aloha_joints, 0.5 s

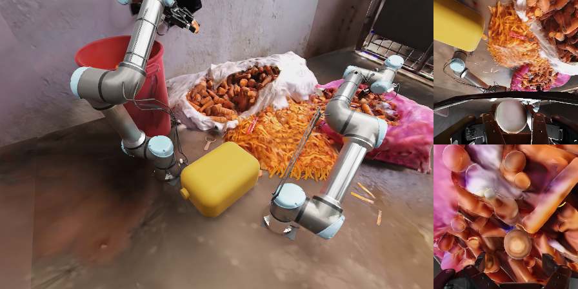R joints -100 -149 -26 -71 97 -60, 926 -583 225, 43 4 -90, -71 63 -31, 87. L joints 99 -103 67 -55 -148 89, 334 281 668, 15 -84 -53, 98 17 0, 48. Camera -554 -269 980, 63 32 -71, 45 -89 0
[1.732, -1.799, 1.175, -0.968, -2.585, 1.549, 0.55, -1.739, -2.595, -0.445, -1.234, 1.685, -1.043, 1.00]

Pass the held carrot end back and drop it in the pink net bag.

[1.732, -1.799, 1.175, -0.968, -2.585, 1.549, 0.09, -1.590, -2.481, -0.553, -1.153, 1.708, -1.129, 1.00]
